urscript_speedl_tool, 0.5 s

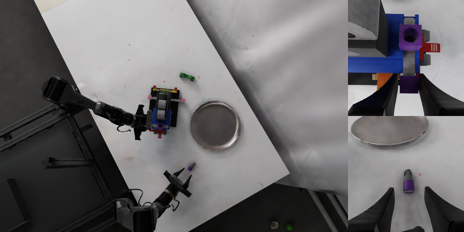R 60 1401 -59, 59 49 64, 74 0 -67, 42. L -121 1333 175, 49 87 -5, -9 0 -100, 29. Camera 1442, 0 99 16, 100 0 0

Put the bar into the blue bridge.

speedl(in_tool([0.000, 0.000, 0.000, 0.00, 0.00, 0.00]), a=5) # right
rq_move(148) # right
speedl(in_tool([0.000, -0.002, -0.001, 0.01, 0.01, 0.00]), a=5) # left
rq_move(220) # left
